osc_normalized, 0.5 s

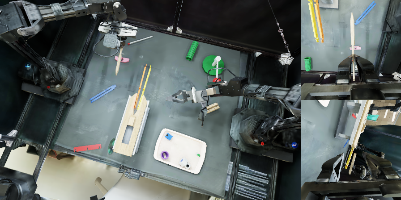R 24 -65 143, -36 87 -34, -34 22 91, 60. L 198 203 161, -23 -2 -97, -9 100 0, 5. Camera -204 -40 936, 24 7 -97, 26 -97 0

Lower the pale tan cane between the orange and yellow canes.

[-0.001, 0.000, -0.001, -0.003, -0.019, 0.013, -0.97, -0.120, -0.305, 0.081, 0.000, -0.027, -0.059, 1.00]
